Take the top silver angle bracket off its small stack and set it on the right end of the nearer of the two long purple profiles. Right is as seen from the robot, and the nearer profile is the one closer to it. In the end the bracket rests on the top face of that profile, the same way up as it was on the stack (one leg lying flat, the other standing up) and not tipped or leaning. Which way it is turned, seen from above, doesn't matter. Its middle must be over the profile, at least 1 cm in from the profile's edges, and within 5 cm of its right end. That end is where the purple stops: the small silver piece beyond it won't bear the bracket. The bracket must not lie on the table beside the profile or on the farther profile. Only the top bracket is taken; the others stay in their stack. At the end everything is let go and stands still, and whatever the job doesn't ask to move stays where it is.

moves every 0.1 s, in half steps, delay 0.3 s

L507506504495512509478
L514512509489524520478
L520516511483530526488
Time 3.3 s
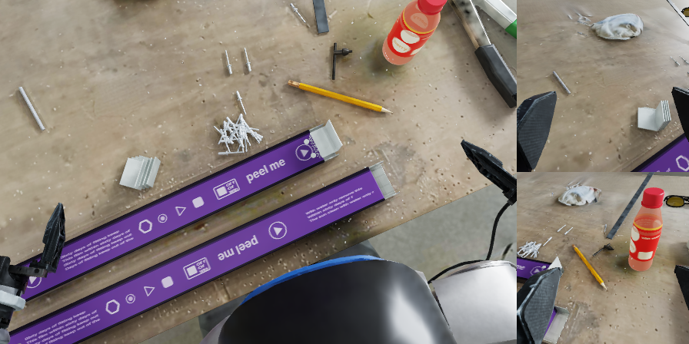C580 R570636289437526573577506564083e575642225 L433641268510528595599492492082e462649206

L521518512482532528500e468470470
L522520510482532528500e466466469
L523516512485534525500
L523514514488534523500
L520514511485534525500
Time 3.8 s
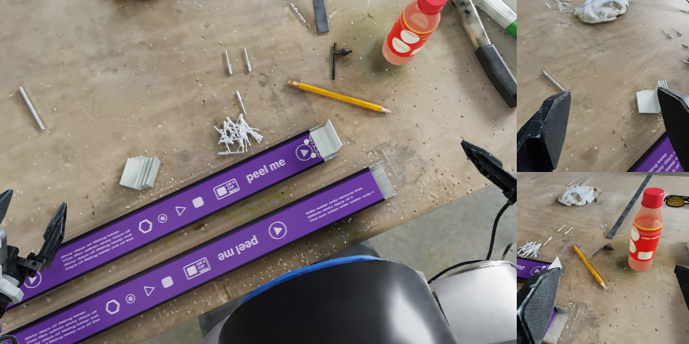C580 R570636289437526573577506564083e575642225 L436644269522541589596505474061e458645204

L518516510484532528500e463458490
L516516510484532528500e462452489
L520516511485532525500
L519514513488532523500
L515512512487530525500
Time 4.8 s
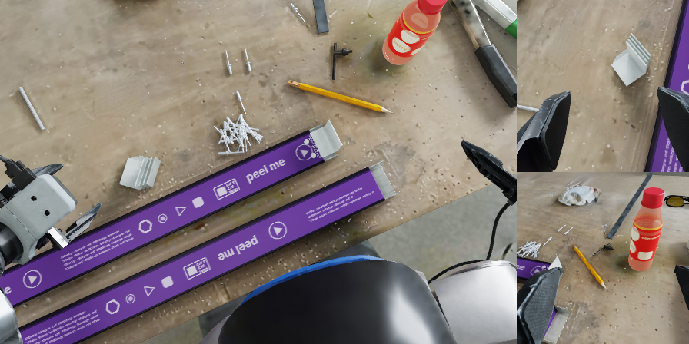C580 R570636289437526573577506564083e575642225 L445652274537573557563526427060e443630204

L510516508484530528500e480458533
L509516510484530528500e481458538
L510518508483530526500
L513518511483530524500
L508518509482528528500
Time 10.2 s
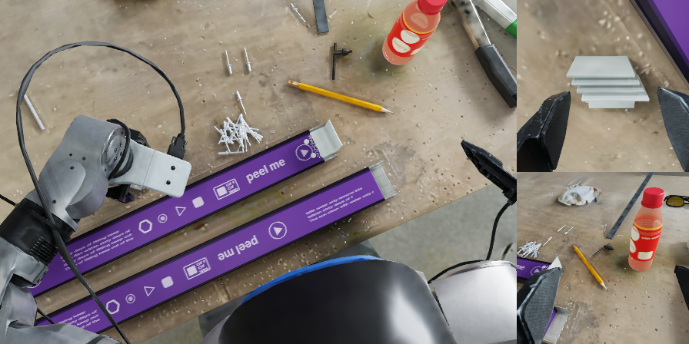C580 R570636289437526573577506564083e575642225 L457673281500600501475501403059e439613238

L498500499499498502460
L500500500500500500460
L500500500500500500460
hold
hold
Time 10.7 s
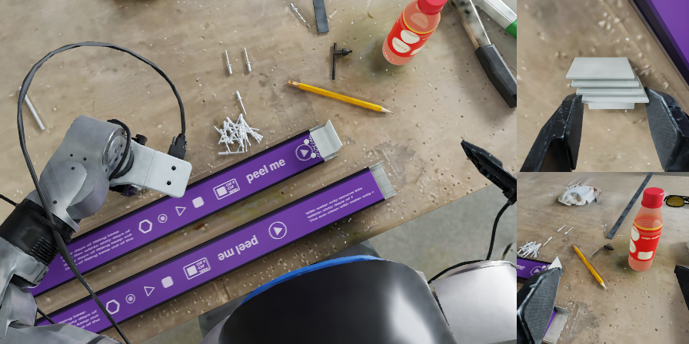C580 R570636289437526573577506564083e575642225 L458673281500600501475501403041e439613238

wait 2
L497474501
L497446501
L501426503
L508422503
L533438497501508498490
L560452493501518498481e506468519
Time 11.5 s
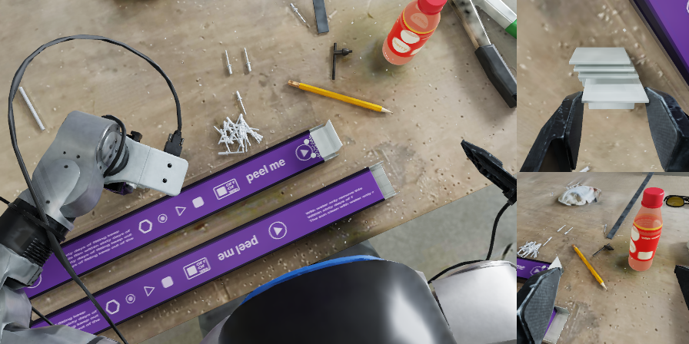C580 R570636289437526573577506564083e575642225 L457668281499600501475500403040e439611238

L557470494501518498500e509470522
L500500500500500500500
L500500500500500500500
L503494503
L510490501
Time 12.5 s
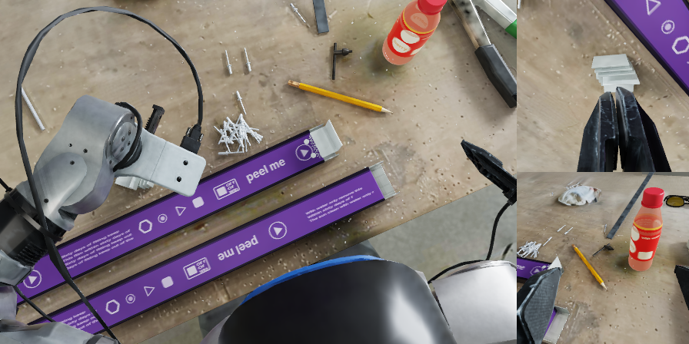C580 R570636289437526573577506564083e575642225 L464656281499600503467502406000e439604240

L485522499500498500540
L481524500500496500529
L479526499500496500515e499494496
L479528499500496500505e499492497
L482528496
L483530494496498499500
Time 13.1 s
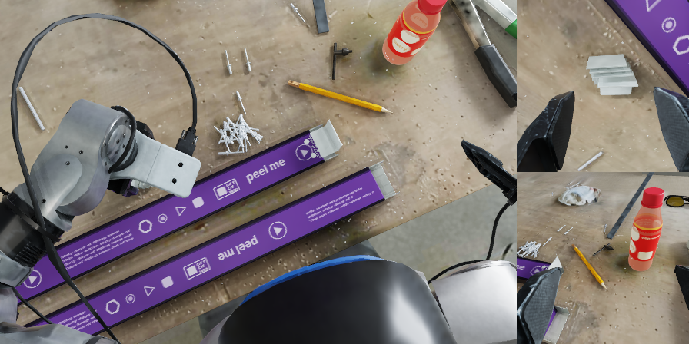C580 R570636289437526573577506564083e575642225 L461660281499600502469502405059e439605239

L482530496
L484530499498496499500
L487530500
L494528500
L496524501
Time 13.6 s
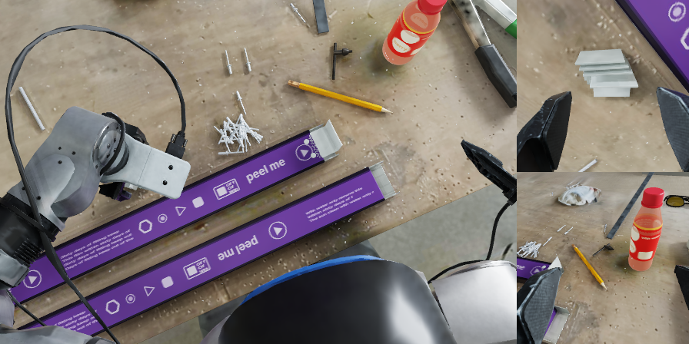C580 R570636289437526573577506564083e575642225 L458665280500600501470501405059e439605239

L498516499
L498514499
L498516499
L498520499
L498520499
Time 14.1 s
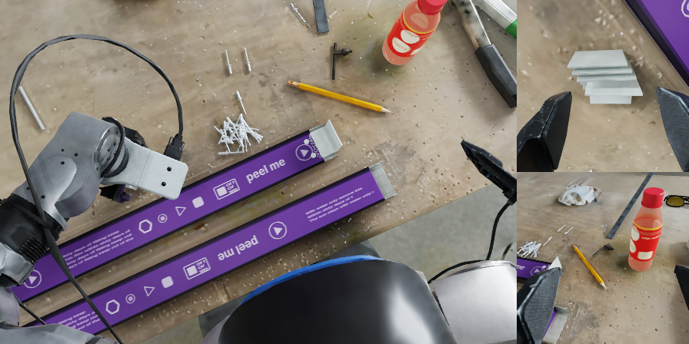C580 R570636289437526573577506564083e575642225 L457670280500600501471501404059e439607239

L498516499
L500508500
L500504500
hold
L499504497
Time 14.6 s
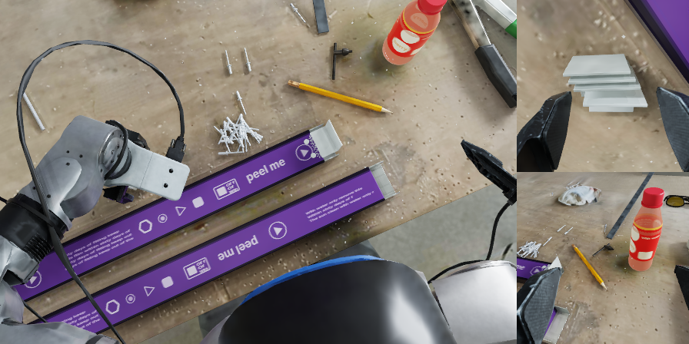C580 R570636289437526573577506564083e575642225 L457673280500600501471501404059e439608239

L498504499
hold
hold
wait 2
L498502499500502500493
L498504499500502500493
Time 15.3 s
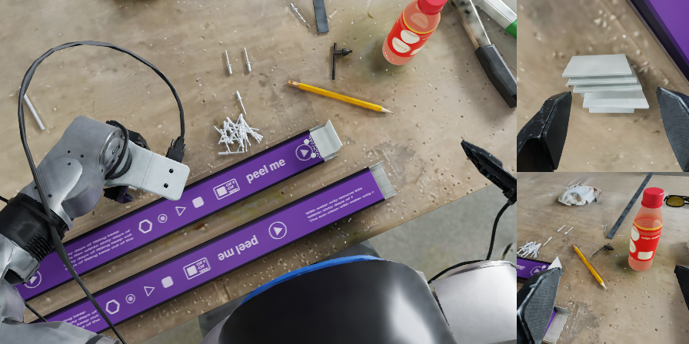C580 R570636289437526573577506564083e575642225 L457674280500600501471501404059e439608239

L498504499500500500460
L498502499500500500460
L500502500500500500460
L500500500500500500460
L500500500500500500460
hold
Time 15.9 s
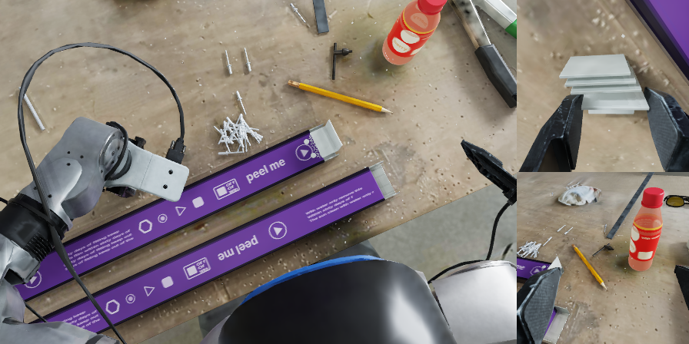C580 R570636289437526573577506564083e575642225 L457674280500600501471501404041e439608239

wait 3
L498482499
L498464499
L497448501
L501444503
L503444503
L504444501
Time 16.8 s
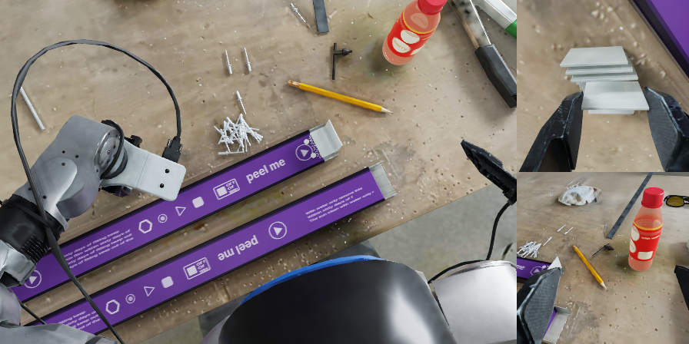C580 R570636289437526573577506564083e575642225 L456670281499600501471501404041e439606239

L523446500501506498490
L542448495501512498490
L566464493500518500490
L579482491500522500490
L579492491500522500490
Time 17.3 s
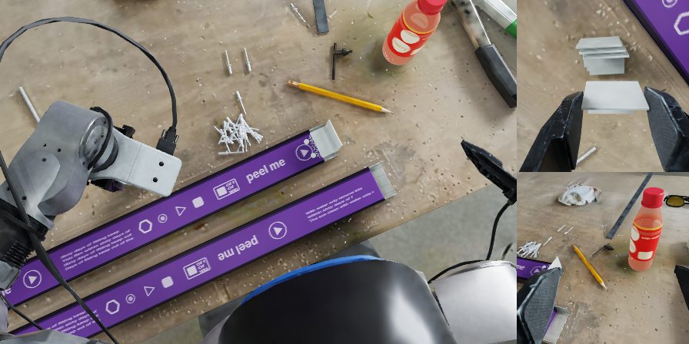C580 R570636289437526573577506564083e575642225 L458660281499600501469501405041e439602238

L575494490500520500490e522486539
L577494491502522501490e527482543
L575500486498520499490
L573504485498520499490
L573498489500520500490
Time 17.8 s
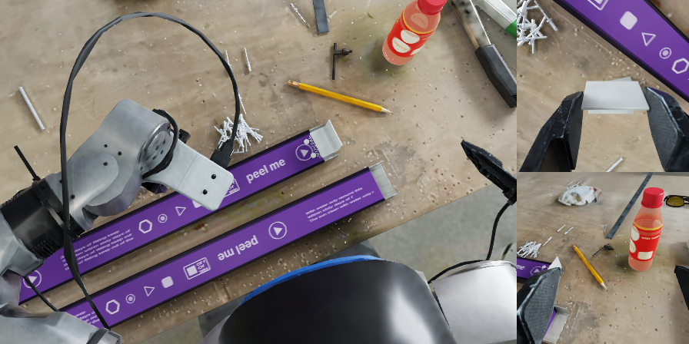C580 R570636289437526573577506564083e575642225 L475656279499600502452501412041e443601245

L573496491500520500490
L573496491500518500490
L575496492502518501490e561484544
L572494493502518501490e565480539
L571498491499518502490
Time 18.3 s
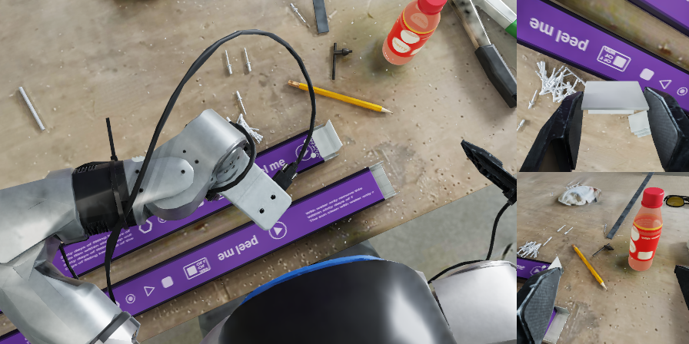C580 R570636289437526573577506564083e575642225 L493657276500600500437500422041e452600257

L573502491497518501490
L572498495500518500490
L573496498503518499490
L577496499503520499490
L575498496503520499490
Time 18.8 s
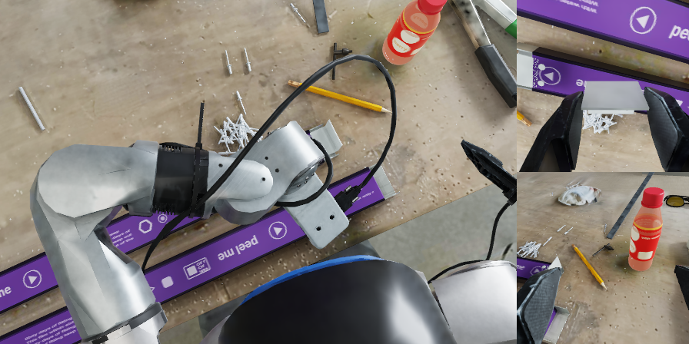C580 R570636289437526573577506564083e575642225 L511657273499600500424500435041e467599265

L572504499503516499490
L565508501503512499490e564496499
L556510502502508501490e556496496
L535508502
L529512502498502499490
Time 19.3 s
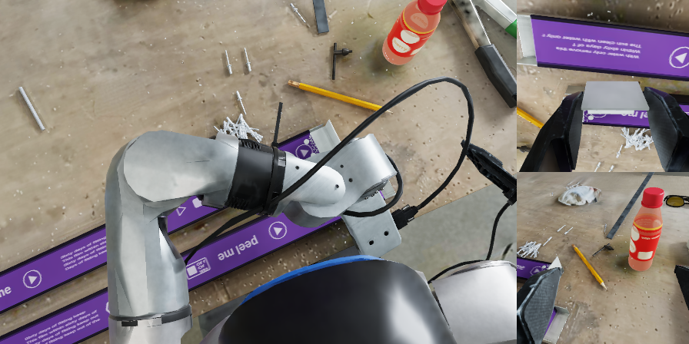C580 R570636289437526573577506564083e575642225 L528658271500600501415501448041e483600268

L525510502
L525512500
L521510501
L516508503
L514506503501500498490
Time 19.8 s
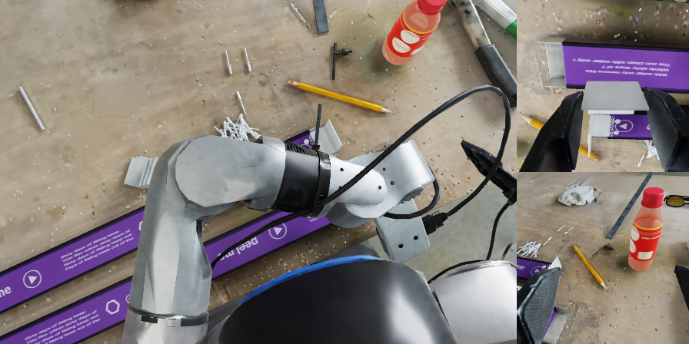C580 R570636289437526573577506564083e575642225 L536661271499600501413500452041e492600268

L514506503
L515506501500502500490e516496495
L513506500e516494495
L506504500
hold
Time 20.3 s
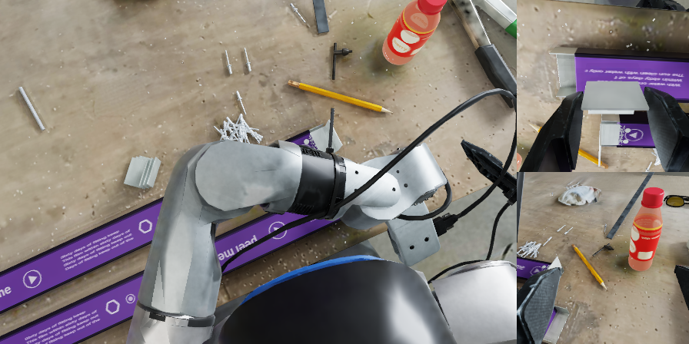C580 R570636289437526573577506564083e575642225 L540663270500600501412501452041e495602267

hold
hold
hold
L501510498
L501520498
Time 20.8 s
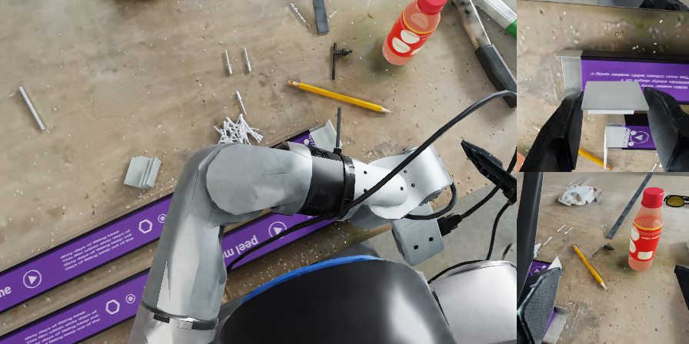C580 R570636289437526573577506564083e575642225 L541663271500600501412500452041e497602266

L501524498
L500520500
L501518503
L501516503
L499516502
L499514502
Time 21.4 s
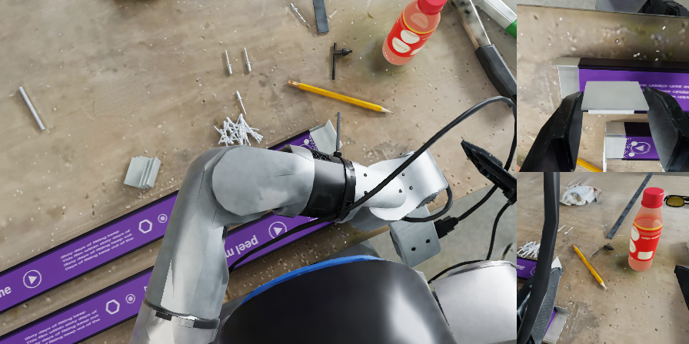C580 R570636289437526573577506564083e575642225 L541667270500600500412500452041e498604266

L499514502
L499508502
L499504502
hold
hold
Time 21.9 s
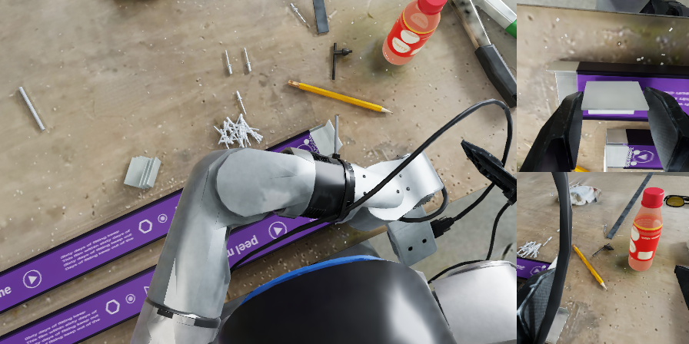C580 R570636289437526573577506564083e575642225 L541670270500600501412500452041e498605266

L500502500502500501520
L500500500502500501520
L500500500500500500517
hold
hold
hold
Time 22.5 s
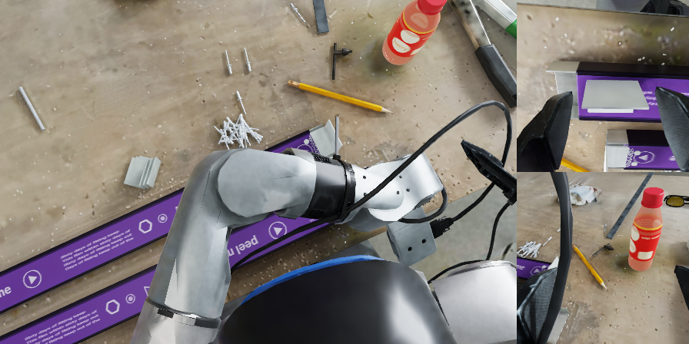C580 R570636289437526573577506564083e575642225 L541670270500600501412500452059e498605266

hold
L500472500
L500444500
L489420502
L473414504
L479444499
L494476492
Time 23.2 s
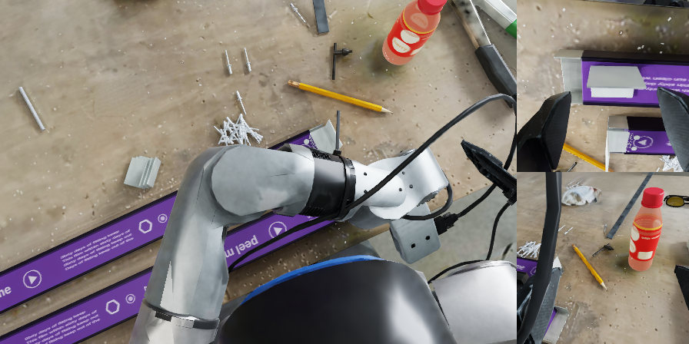C580 R570636289437526573577506564083e575642225 L541664272500600503412501452060e497602266

L503494491
L503496497
L503496497
L503498499
hold
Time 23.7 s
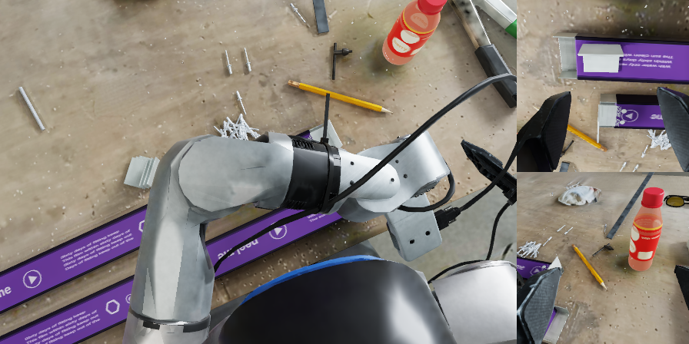C580 R570636289437526573577506564083e575642225 L538656272500600502412501452060e493596267

hold
hold
hold
hold
hold
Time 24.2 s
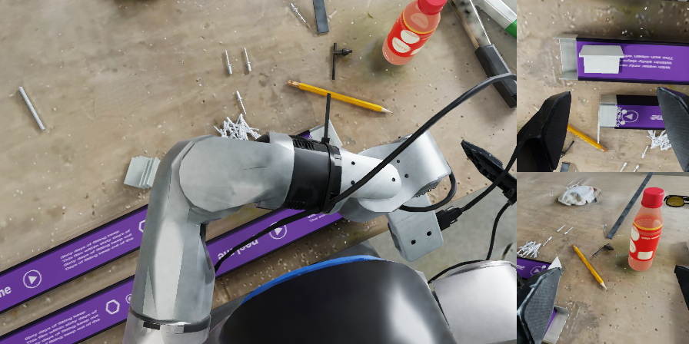C580 R570636289437526573577506564083e575642225 L538656272500600501412501452060e493596267

hold
hold
hold
hold
hold
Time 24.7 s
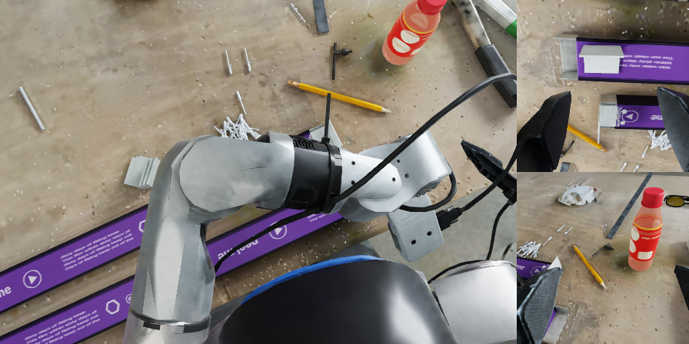C580 R570636289437526573577506564083e575642225 L538656272500600501412501452060e493596267

hold
hold
hold
hold
hold
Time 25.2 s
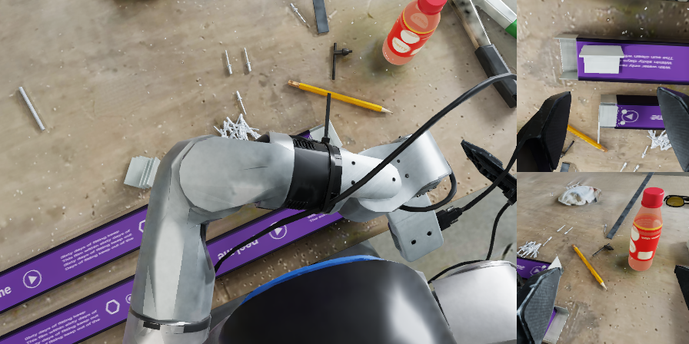C580 R570636289437526573577506564083e575642225 L538656272500600501412501452060e493596267

done
